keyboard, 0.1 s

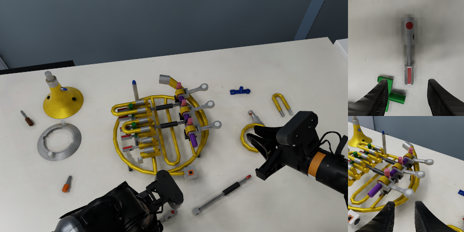R 179 538 307, -61 42 67, 73 -1 68, 21. L -60 677 159, 11 99 8, 54 1 -84, 42. Camera 736, 0 83 55, 100 0 0

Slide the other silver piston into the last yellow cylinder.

L> f1
